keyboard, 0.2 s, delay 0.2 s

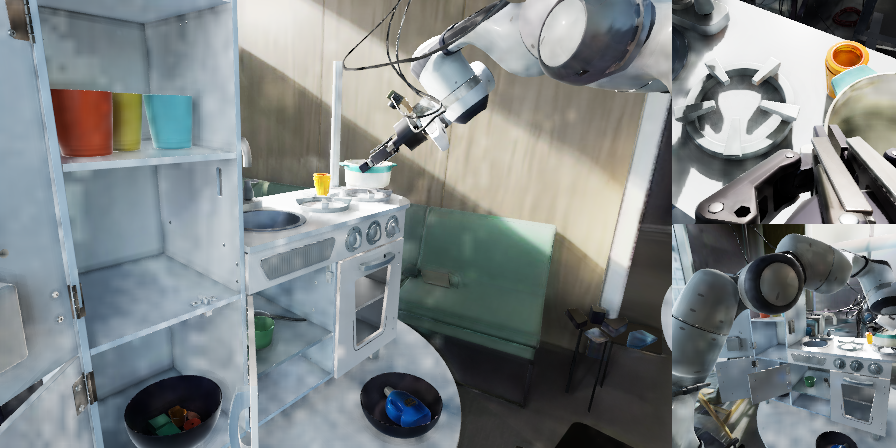R 76 131 1015, -75 64 17, 21 -1 98, 7. Camera 672, 1 27 96, 100 -4 0

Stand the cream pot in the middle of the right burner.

> x7
